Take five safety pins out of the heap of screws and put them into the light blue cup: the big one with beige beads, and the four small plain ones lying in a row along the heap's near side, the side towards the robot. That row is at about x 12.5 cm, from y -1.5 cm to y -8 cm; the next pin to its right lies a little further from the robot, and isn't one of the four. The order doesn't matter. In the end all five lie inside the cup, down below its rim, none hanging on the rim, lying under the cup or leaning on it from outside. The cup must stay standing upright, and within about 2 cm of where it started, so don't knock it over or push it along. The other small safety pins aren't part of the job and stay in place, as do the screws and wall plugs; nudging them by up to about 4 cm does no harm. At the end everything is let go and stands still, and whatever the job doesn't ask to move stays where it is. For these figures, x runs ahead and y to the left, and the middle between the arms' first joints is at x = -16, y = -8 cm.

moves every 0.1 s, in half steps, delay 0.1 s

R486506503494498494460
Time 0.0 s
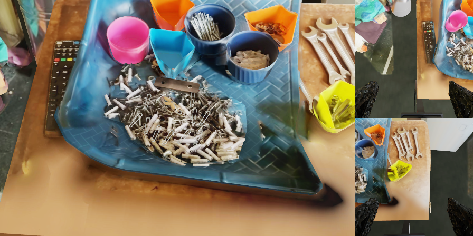C557 R586602347503587550600501493093 L424605355502589545600500494094

R471510508485494486460
R447520512478488491460
R437526514473488497471
R432528507473490501480
R427528504473492503494
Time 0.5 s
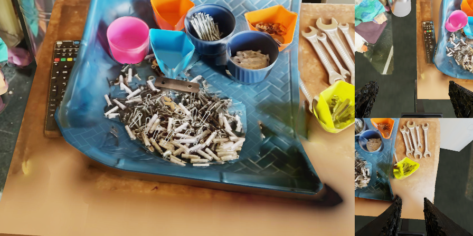C557 R575606352500591541600498505026 L424605355502589545600500494094

R427528503473492503500
R430530501473494503500
R432532501475494500500
R430532501474494499500
R429532502476494498500
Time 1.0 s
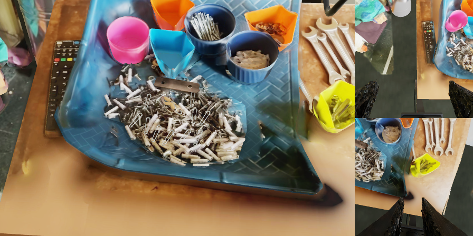C557 R558614356494596527599502516026 L424605355502589545600500494094

R453522498482498496500
R454524497483498495500
R449526499483498495500
R437530503483494495500
R432538505483494493500
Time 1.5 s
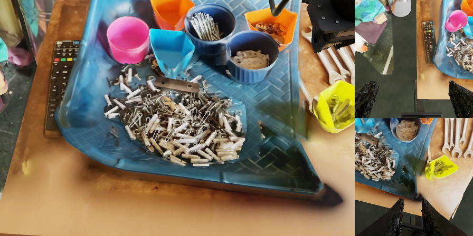C557 R545620359492598519597504522026 L424605355502589545600500494094

R432540507485494493500
R433536509487494494500
R434536513489492493500
R435538514492492494500
R435538514494492494500
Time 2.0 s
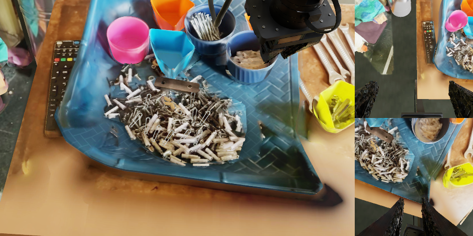C557 R530629362493599510595504530026 L424605355502589545600500494094

R435542514494492494500
R431542520499492496500
R430544523499492496500
R450532515
R449532518501494497500
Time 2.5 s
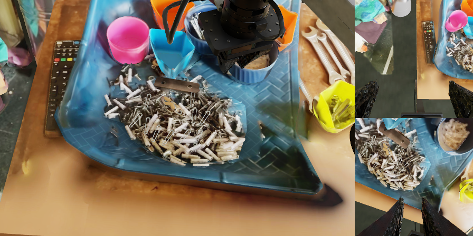C557 R515639365494600506593503537026 L424605355502589545600500494094

R449538518501492497500
R435546521504488499500
R448540516501492497500
R450544515501490497500
R450546520504486499500
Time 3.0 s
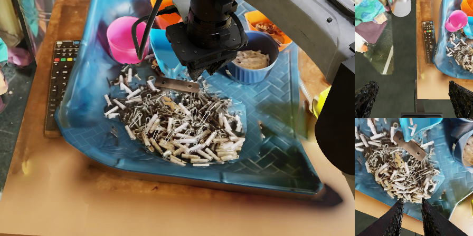C557 R506646367494600505590503543026 L424605355502589545600500494094

R440556521504482499500
R452548515503484497500
R458548513503482497500
R468542511503484497500
R470542513503484497500
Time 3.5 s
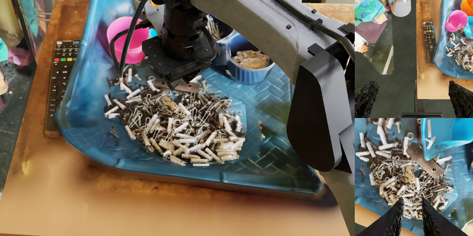C557 R497656370493600506586503551026 L424605355502589545600500494094

R472542510501484496500
R479538507501484496500
R485530505501484496500
R492526503500486494500
R494528500498486494500
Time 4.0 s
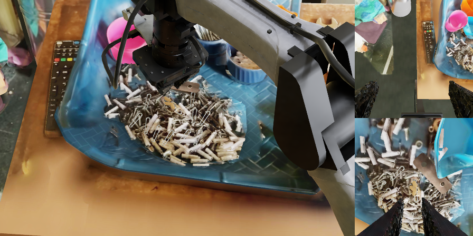C557 R494661372493600506583502556026 L424605355502589545600500494094

R493530498497488492500
R495528498497488492500
R495526498498488494500
R497520497498490494500
R497516497498492494500
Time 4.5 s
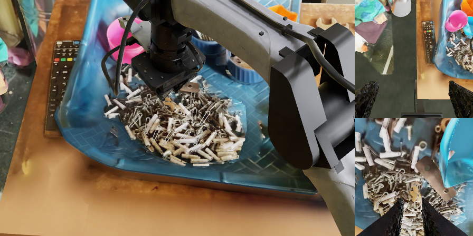C557 R494664372494600505580502560026 L424605355502589545600500494094

R498516494498494494500
R499514496498494494500
R499512496498494494500
R500512494498496494500
R500512494498496494500
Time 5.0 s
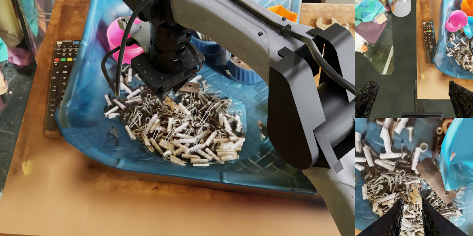C557 R494665372494600505579502561026 L424605355502589545600500494094

R500512494498496494500
R500512494498496494500
R500512494498496494500
R500512494498496494500
R501510496498496494500
R501508497
hold
R503496501
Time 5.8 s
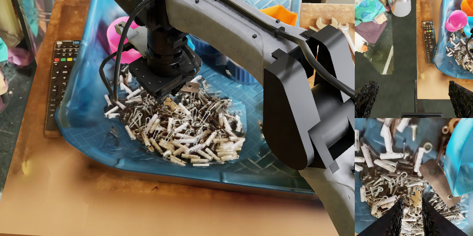C557 R493667371495600504578501563026 L424605355502589545600500494094

R503494501
R503494501
R502494499
R502494499
R502494499
R503494501
R502494499
R502494499
R505510496497502497500
R509524490494502494500
R511530490491502493500
R511534488491502493500
R511534488491502493500
R511528488492502494500
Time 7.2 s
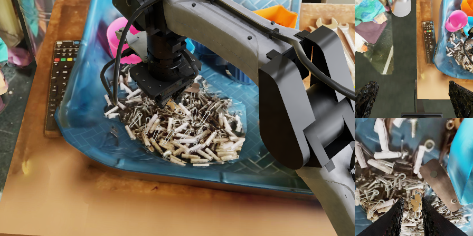C557 R494670371498600502578501563026 L424605355502589545600500494094

R511528488492502494500
R511532488491502493500
R511534488491502493500
R512540487490502491500
R512538487490502491474
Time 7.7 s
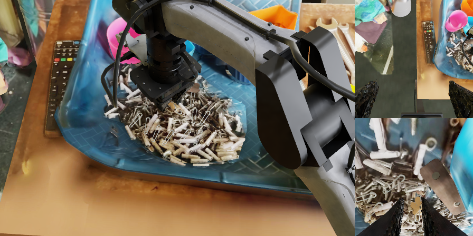C557 R494671371498600502578500563026 L424605355502589545600500494094

R512538487489502493474
R512538485489502493490
R512538485489502493495
R512538485489502493495
R512538485489502493495
R514504485492502494495
R513468483494502496495
R524444496496506499495
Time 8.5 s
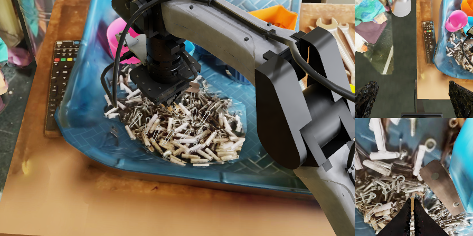C557 R494671371499600502578500563005 L424605355502589545600500494094

R534418511498508501495
R529404534509508507495
R526400548515506512495
R523422560520506514495
R516432569525504517495
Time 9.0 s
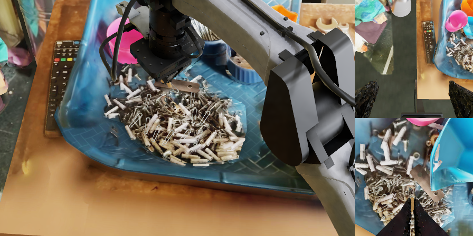C557 R494657379492599511579500561005 L424605355502589545600500494094

R509448567525502517495
R504450583530500519495
R499448600538500523495
R501464604537502521495
R504484601534502518495
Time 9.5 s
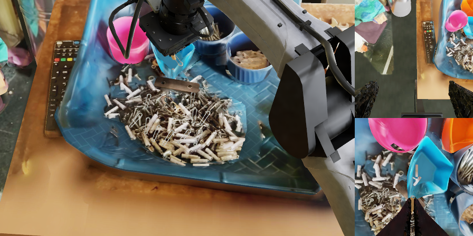C557 R495653392484595525580498560005 L424605355502589545600500494094

R501502582526502514495
R502522567520500510495
R502534552515500507495
R503538544513500506495
R496532536511500507495
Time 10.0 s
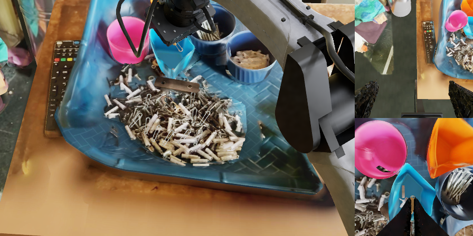C557 R495660399481593531579496561005 L424605355502589545600500494094

R492524531511500507495
R488516526511500507495
R490508520509500507495
R492504513506500506495
R496500508504500505495
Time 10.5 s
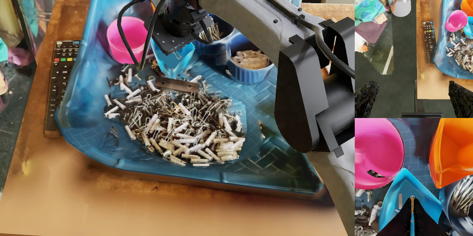C557 R494665400480593532579496561005 L424605355502589545600500494094

R496500501501498504495
R497500499501498502495
R496500495500498500495
R495500493
R495500493
R496500495
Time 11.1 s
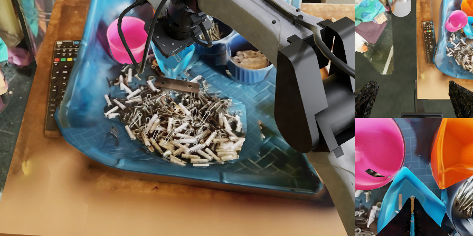C557 R494667399481593531579496561005 L424605355502589545600500494094

R497494499
R498492501
R499492503
R497490503
R497490503
R497490503
R497490503
R497490503
R497490503
R497490503
R497490503
R497492503501500504514
R497490503501500504510
R499492503501500502507
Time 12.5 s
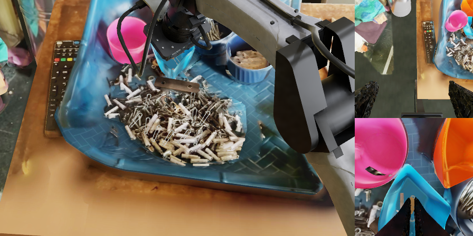C557 R494667399481593531579496561016 L424605355502589545600500494094

R499492503
R499492503
R499490503
R499492503
R497468503503500503500
R495444504506500504500
R496398499510502509500
R497356491511504513500
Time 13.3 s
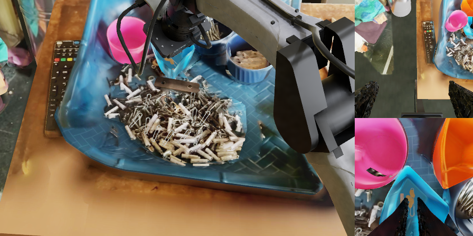C557 R494664400480592532579496561014 L424605355502589545600500494094

R503360461500516513500
R509364435492528513500
R512390415483538512500
R515420405476544511500
R519452398470548506500
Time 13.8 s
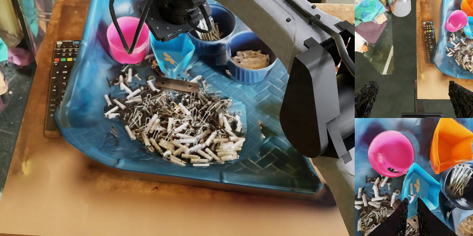C557 R493649392479592532586502551014 L424605355502589545600500494094

R525472391465552504500
R525478390466554501500
R525470390469554502500
R520468393473556503500
R515470399479560505500
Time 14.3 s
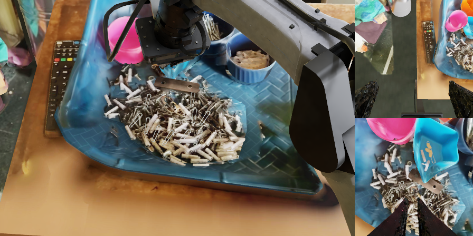C557 R494651372486598517597510522014 L424605355502589545600500494094

R511482405480562505500
R507492411483562506500
R507508430484562502500
R509520446485560499500
R505506473492546501500
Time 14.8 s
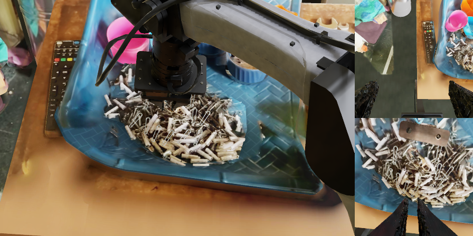C557 R495658357494600507599507489014 L424605355502589545600500494094

R507512483494540500500
R504516488494536500500
R506526487492532496500
R505528485490528495500
R506524487492520496500
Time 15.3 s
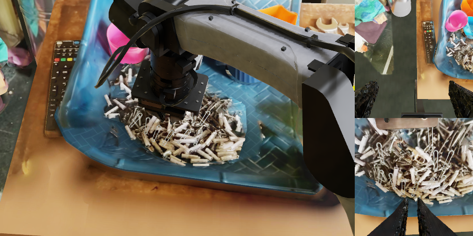C557 R495661356495600506596507473014 L424605355502589545600500494094

R509530488492520494500
R509528488492520496500
R507528489492522496500
R507528489492522496500
R505528490492520496500
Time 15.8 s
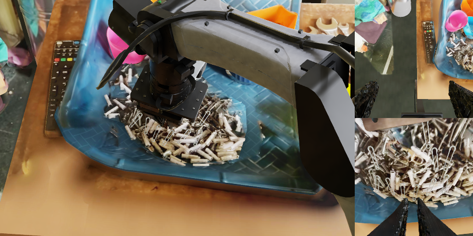C557 R495664356495600506593506463014 L424605355502589545600500494094

R507526489492518496500
R507526489492516496500
R509520488492512496500
R507516489492510496500
R507512489492508496500
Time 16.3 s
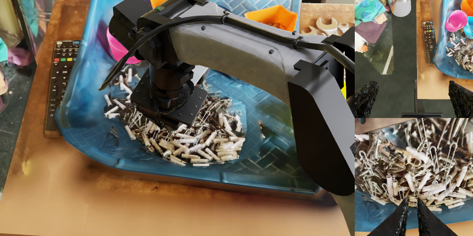C557 R495667356496600505590506458014 L424605355502589545600500494094

R509510488492506496500
R509510488492506496500
R509508488492506496500
R508508487492506496500
R509508488492504496500
R509508488492504496500
R509508488492504496500
R509508488492504496500
R509508488494504496500
R507508489494504496500
R507508489494504496500
R505514483492510494500
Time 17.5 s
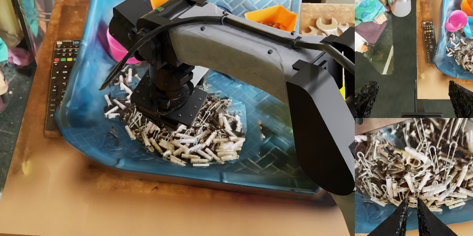C557 R495667356496600505590506456014 L424605355502589545600500494094

R501520478492518494500
R503524480489516493500
R506524481489512493500
R509524484491508493500
R510522486491506493500
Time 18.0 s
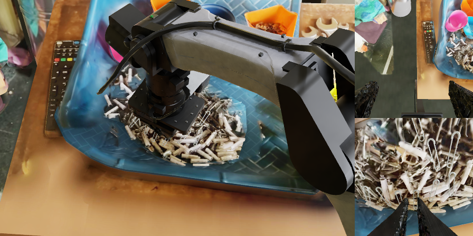C557 R494671355498600503587503451014 L424605355502589545600500494094

R510522486491504493500
R512524485491504493500
R512526485489504493500
R513532483488504491500
R513538483488504489500
R515542482487504488500
R515542482485504488485
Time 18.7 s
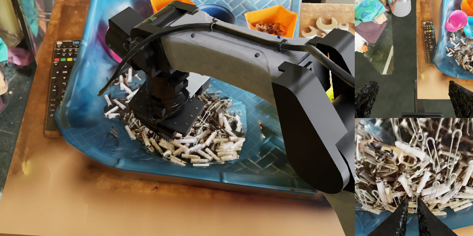C557 R494672354499600502587502451014 L424605355502589545600500494094

R515542482488504489485
R511542483488502491495
R510542486488502491495
R509542484488502491495
R510510486491502493495
R510476486492502494495
R518452502492492496495
R528426518493482498495
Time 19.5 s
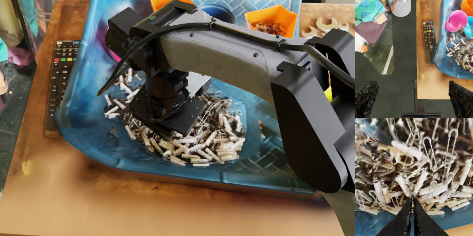C557 R495670354500600501587501451005 L424605355502589545600500494094

R529414534498470501495
R532416542501462502495
R531432551504460501495
R524448557507458502495
R521472541504466501495
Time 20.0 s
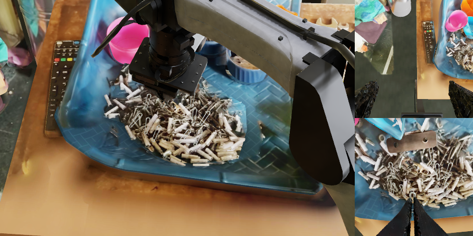C557 R494654366492599510595511470005 L424605355502589545600500494094

R517482549509468501495
R512482559514468504495
R505478562517472505495
R503476575522470507495
R501476587526468508495
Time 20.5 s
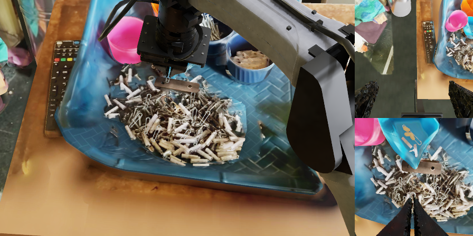C557 R495652376488598516598514488005 L424605355502589545600500494094

R500480572524474507495
R501482580525472506495
R500482589529468505495
R498486603536462504495
R500492608539458501495
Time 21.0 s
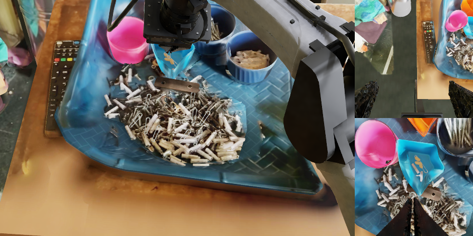C557 R495651389482595527598516509005 L424605355502589545600500494094

R503514592534454494495
R500530583531450491495
R499540564524454489495
R501544551519460489495
R504532535514474493495
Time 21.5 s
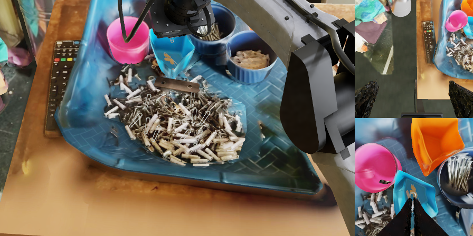C557 R495657400479591535593508536005 L424605355502589545600500494094

R498530524509484497495
R494526519506490500495
R491524516505494502495
R492524513505496502495
R494522506501496502495
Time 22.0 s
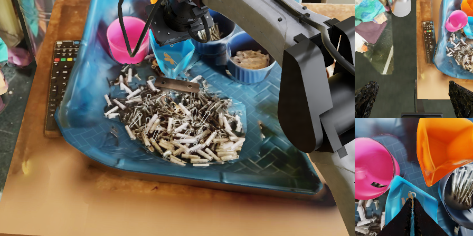C557 R494663402479591535590504543005 L424605355502589545600500494094

R496516501500496500495
R496512499498496501495
R496512495497496499495
R495516491496496499495
R496516489495496498495
R496516489495496498495
R497514491
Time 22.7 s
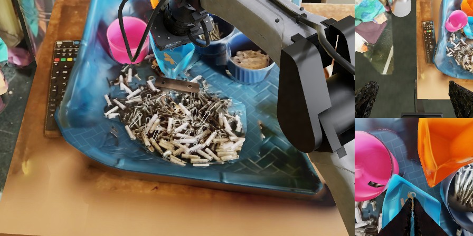C557 R494664401479591535590504543005 L424605355502589545600500494094

R499514492
R499512492
R500510494
R500510494
R499510492
R500508494
R499508492
R500508494
R500508494
R499508492
R500508494
R500508494
R500508494496498499514
R500508494496498499510
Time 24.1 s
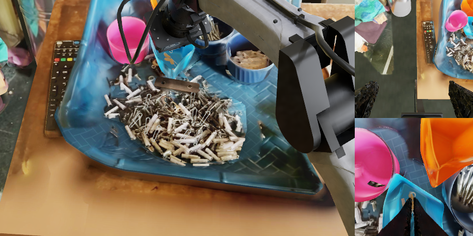C557 R494665401479592534590504543006 L424605355502589545600500494094

R500508494496498499508
R500508494
R500508494
R500508494
R499482496500498500500
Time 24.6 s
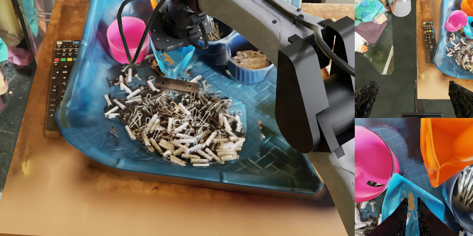C557 R494666401480592533590504543015 L424605355502589545600500494094

R496454499503498503500
R495416498506500506500
R494384496512502509500
R496372470504510511500
R497360444498518513500
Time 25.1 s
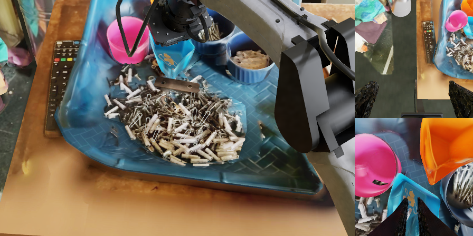C557 R494659399480593532590505542015 L424605355502589545600500494094

R497374420489528512500
R498390410485534512500
R501416402480538509500
R506444398476540504500
R512460415480534503500
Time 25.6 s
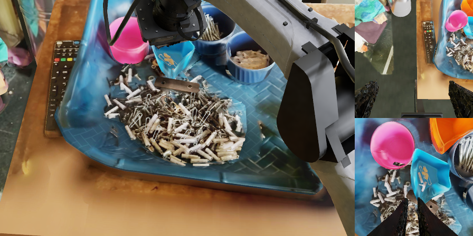C557 R491650385482595525595511528015 L424605355502589545600500494094

R512466413479534501500
R511464411481536500500
R510458426486530503500
R504460420488534502500
R500468417488538502500
